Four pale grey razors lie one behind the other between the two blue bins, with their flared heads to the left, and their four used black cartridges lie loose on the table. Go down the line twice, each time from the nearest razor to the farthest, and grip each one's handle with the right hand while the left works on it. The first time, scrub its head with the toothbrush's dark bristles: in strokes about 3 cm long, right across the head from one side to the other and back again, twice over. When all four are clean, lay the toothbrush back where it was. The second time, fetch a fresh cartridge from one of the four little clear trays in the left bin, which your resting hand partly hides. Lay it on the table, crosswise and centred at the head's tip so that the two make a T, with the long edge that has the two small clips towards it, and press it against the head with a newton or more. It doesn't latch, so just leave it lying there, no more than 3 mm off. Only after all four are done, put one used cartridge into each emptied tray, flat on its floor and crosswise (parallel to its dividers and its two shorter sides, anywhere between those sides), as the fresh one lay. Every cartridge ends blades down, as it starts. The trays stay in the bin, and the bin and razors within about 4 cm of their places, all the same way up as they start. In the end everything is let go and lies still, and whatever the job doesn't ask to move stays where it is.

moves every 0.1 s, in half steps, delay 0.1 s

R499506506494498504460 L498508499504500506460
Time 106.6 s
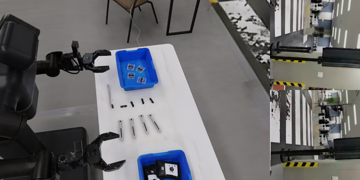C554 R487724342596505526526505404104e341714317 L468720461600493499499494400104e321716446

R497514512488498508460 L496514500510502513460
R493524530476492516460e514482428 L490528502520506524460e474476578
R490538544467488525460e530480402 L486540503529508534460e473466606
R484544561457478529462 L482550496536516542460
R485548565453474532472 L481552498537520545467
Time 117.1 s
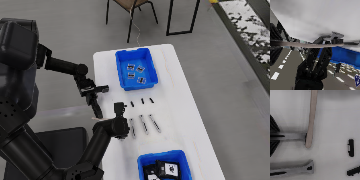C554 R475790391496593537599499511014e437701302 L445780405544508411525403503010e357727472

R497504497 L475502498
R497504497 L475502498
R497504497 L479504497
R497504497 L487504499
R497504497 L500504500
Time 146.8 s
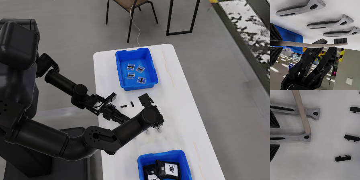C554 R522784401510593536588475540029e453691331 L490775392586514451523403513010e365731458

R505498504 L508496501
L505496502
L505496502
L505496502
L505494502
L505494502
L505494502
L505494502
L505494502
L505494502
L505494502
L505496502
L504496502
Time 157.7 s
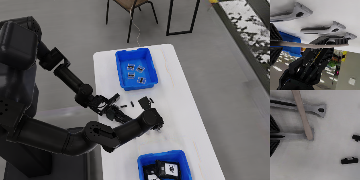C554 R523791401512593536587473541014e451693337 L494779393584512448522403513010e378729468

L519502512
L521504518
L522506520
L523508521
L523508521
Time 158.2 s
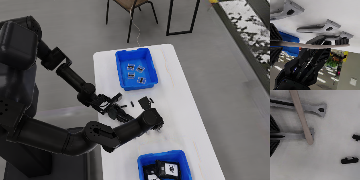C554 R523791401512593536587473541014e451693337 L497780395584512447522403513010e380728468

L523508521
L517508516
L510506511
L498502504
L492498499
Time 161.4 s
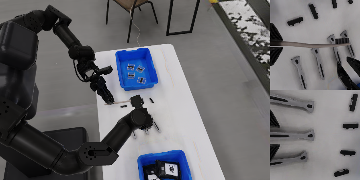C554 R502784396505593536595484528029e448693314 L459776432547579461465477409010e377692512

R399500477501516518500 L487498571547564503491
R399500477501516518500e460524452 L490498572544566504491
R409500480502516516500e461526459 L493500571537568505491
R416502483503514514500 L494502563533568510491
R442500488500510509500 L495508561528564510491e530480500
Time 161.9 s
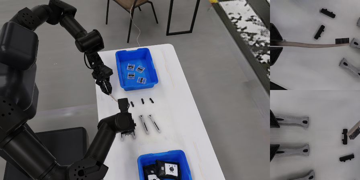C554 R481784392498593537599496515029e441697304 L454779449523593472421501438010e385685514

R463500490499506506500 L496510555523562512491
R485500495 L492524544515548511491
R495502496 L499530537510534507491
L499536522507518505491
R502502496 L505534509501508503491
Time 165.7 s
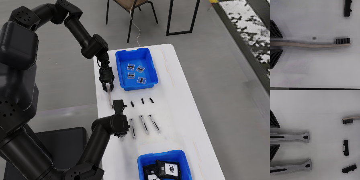C554 R474784390496593537599500511029e438698301 L452791462503598482402500480023e392684513

L503498499
L503496497
L503496497
L503496497
L503488499
L504480500
L509454508495494496500
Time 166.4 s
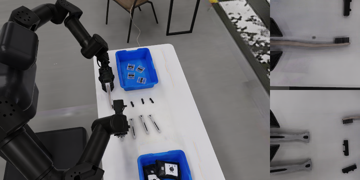C554 R474784390496593537599500511029e438698301 L452789462503598482402500480025e390682514

L513432515492488492500
L532404527485474485500
L542388529478464481500
L559394545472450484500
L566410549466442487500
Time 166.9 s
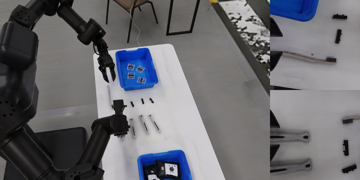C554 R474784390496593537599500511029e438698301 L458770467517594471409504458025e383674518

L575442568474434500500
L578466576482430512500
L580494568496432524500
L578512567510434533500
L567542551517444536500e628564436
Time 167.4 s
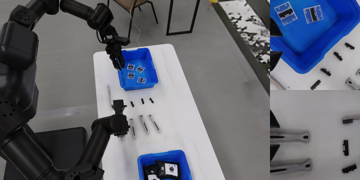C554 R474784390496593537599500511029e438698301 L477762483524594476455489411025e390675515

L558566552522448536500e634560414
L539586535519458530500
L530586531520466524500
L518564523514478517500
L508540512509486510500
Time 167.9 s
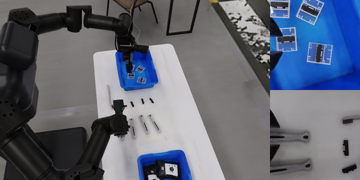C554 R474784390496593537599500511029e438698301 L487781491505600498487499401025e416685497

L506514511505492504500
L505504502e508490497
L505498502
L503498508
L501498507
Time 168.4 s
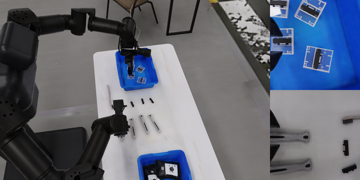C554 R474784390496593537599500511029e438698301 L487783492503600500490501400025e421685492

L503496503
L503496503
L503498503
L503498503
L503498503
L503498503
L503496503
L503496503
L503498503
L503498503
L503496503
L503496503
L503498503
hold
L501498503
L503498503
L504498502
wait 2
L502498501
L504506502
L506514501499498497500
L504526502
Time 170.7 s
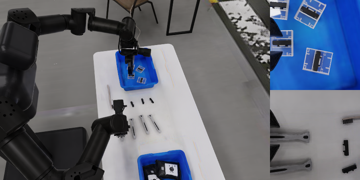C554 R474784390496593537599500511029e438698301 L488784493504600500491501400025e421685492

L502534501500496500500
L499528502
L497518501
L499512502
L498512499
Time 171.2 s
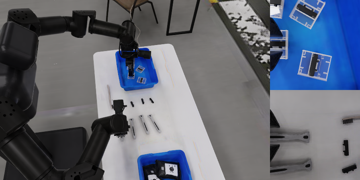C554 R474784390496593537599500511029e438698301 L488790493504600500493501400025e422687490

L498506499e503492503
Le502490505
L501498512
L501498507
hold
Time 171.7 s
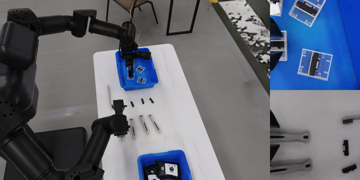C554 R474784390496593537599500511029e438698301 L488791493504600500493501400025e423686490

hold
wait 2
R502508501 L501500503498500499475
R503514499 L501500503498500499475
R502526501 L501500503500500500483
R499536502502498501500 L499500502500500500490
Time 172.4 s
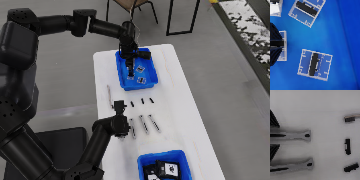C554 R475786390496593537599500511029e438698301 L488791493504600499493500400012e422686490

R497530501 L500494500500500500490
R496522498 L501488498500500500490
R496510505 L499468487497500497490
R496504505 L497450477495498491490
R498500504 L492428457489498486490
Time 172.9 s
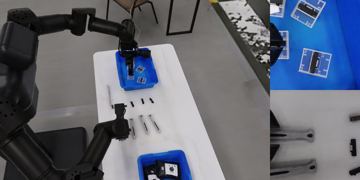C554 R475791389496593537599500512029e437700302 L488785492507600499494499400012e418685495

L488412438482498481490e427486571
L484404421478498475490e414486572
L479410414479498473490
L472434389473498477490
L472452381472496479490
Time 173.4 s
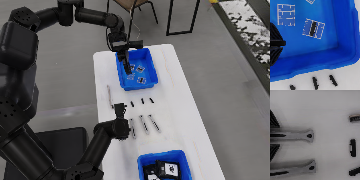C554 R475791390495593537599500512029e437700302 L485762471527594480497480402012e400684509

L467488372473496488490
L463512366474498495490
L462540368478498506490
L465556371479498513490
L466576378481500522490
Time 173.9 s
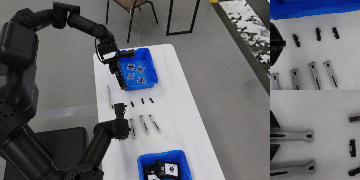C554 R475791390495593537599500512029e437700302 L478766439531587462500460408012e394692507

L468586388485500529490e541574431
L474580406491500526490e542564429
L477570418493500525490
L486550446496500520490
L490532463496502514490
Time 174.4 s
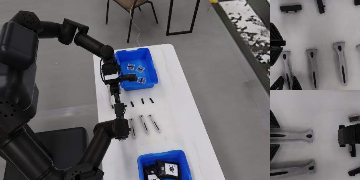C554 R475791390495593537599500512029e437700302 L471784416511588454510453412012e402704494

L497514488
L499504493
hold
hold
L497500497
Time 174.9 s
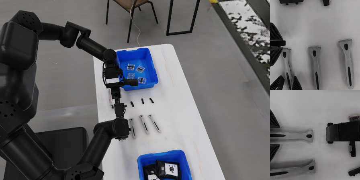C554 R475791390495593537599500512029e437700302 L471785415509588454511453412012e405706491

L497500497
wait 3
R500500500500500500471 L500502496
R500500500500500500471 L502506495
R500500500500500500479 L505514493
R500500500500500500487 L508518492
R500500500500500500487 L508518491
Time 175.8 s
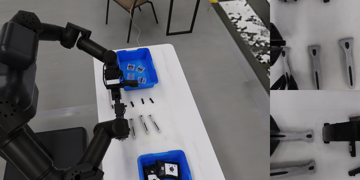C554 R475791390495593537599500512014e437700302 L472788413509588453511453413012e406706489

R500500500500500500487 L510518491
L508514497
L505510498
L504504500
hold
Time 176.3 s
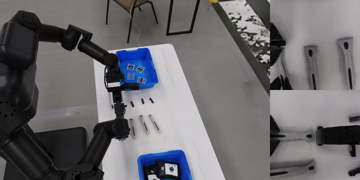C554 R475791390495593537599500512014e437700302 L473791412509588453511453413012e407707487

hold
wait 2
L500500500501502498514
L500500500500502500511
L500500500500500500508
hold
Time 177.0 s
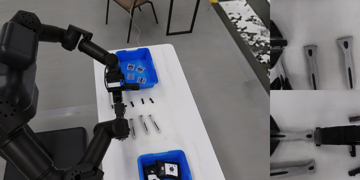C554 R475791390495593537599500512014e437700302 L473791412509588454510453412020e408707487

hold
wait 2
L498500499500502500500
L499500497503504499500
L501500492
L503500488
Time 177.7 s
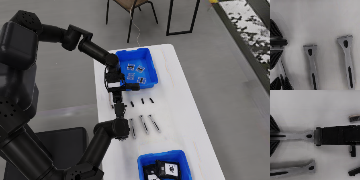C554 R475791390495593537599500512014e437700302 L473791411509589454509454412021e408707486

L502500486
L503500488
L503500488
L502500490
L501500492
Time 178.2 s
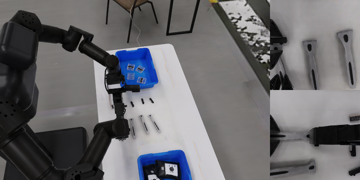C554 R475791390496593537599500512014e437700302 L474791410509589455508454411021e409708485

L501500492
L499500493
L499500493
L499500493
L499500493
L499500493
L499500493
R497500501500500500517 L498500495
R497500501500500500517 L500500496
R499500502500500500514 L498500499
R503502499498500499506 L497498503
R503494497 L498484514499502497500
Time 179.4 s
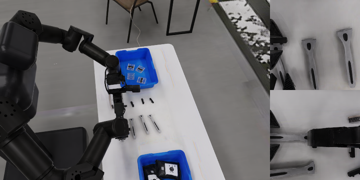C554 R474791390495593538599500512028e437700302 L474791409509589455508454412021e409707486

R504488495 L499470522
R506474496 L507444544502500490500
R507466494 L511428566504502482500
R511468496 L516416592504502476500
R511476496 L515412605508504473500
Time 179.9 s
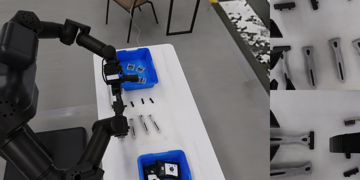C554 R474786391495593537599500513029e438699301 L475779421516588456503455411021e403702495

R509488495 L519416617511504474500
R509494495 L518424619511506474500
R507498494 L522442630515506480500e461450544
R507498494 L521456636519506486500e473458532
R504498495 L522482640520506494500
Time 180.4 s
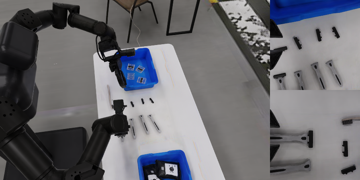C554 R474784390495593537599500512029e438698301 L480761455532588466490468406021e393688510

R503498497 L523498648524508500500
L522522640526508509500
L520540633526508516500
L517564621523508523500
L517574621524506526500
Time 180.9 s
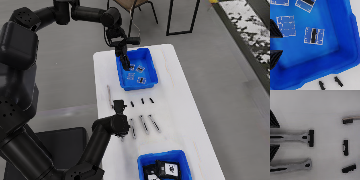C554 R475784390495593537599500512029e438698301 L484767488524596483483487402021e399683510

L513570604524506526500
L511562594522506525500
L509542565514504517500
L503526547510500511500
L501510527505500504500
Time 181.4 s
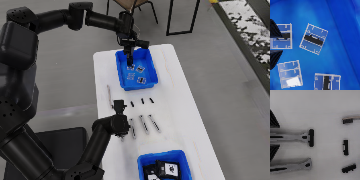C554 R475784390496593537599500512029e438698301 L487783511504600499479500402021e418681498

L501502507
hold
L501496503
L501496503
hold
hold
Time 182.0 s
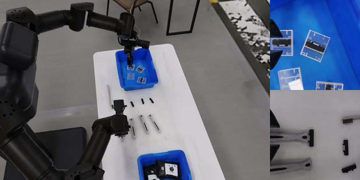C554 R475784390496593537599500512029e439697302 L487783512504600499478500402021e420682495

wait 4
R516500503 L502508501
R530500507500496500500 L502518501500498500500
R558500517501492498500 L502528501
R576502520500492500500 L500536500
R568502514500494500500 L499528502
R549502513 L497520501
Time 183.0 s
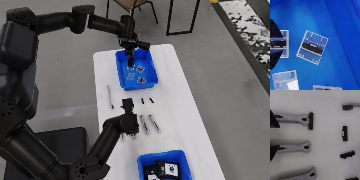C554 R489783393494593537599500517029e443696307 L488788512504600499479500402021e421684493

R521504507 L497514501
R504502506 L499514497
R497502503 L498508499
R497502503 L498504499
R497502503
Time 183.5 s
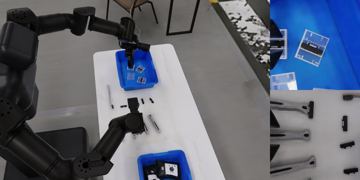C554 R492784393494593537599500517029e445695310 L488790512504600499479500402021e422685491

R497502503 L498504499
R497500503 L498504499
R497500503
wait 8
L500502500
hold
hold
hold
